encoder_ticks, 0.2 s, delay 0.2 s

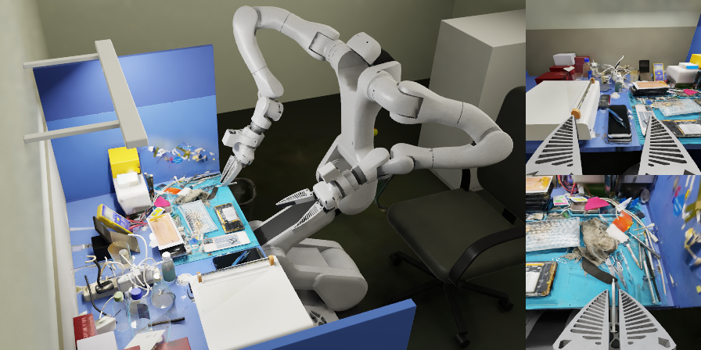R joints 35 -33 -167 -146 135 41 -48, 434 -183 22, 53 -1 -85, -1 -100 1, 14. L joints 163 32 -19 -164 -34 16 27, 360 261 162, 92 0 -39, -1 -100 -1, 119. Camera 888 1482 1228, -28 -77 -56, -94 34 0
2447,1671,146,386,3582,2514,1505,14,3906,2416,1835,178,1662,2230,2356,119

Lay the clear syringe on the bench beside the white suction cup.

2436,1674,147,393,3580,2518,1508,14,3906,2416,1835,178,1662,2230,2356,119
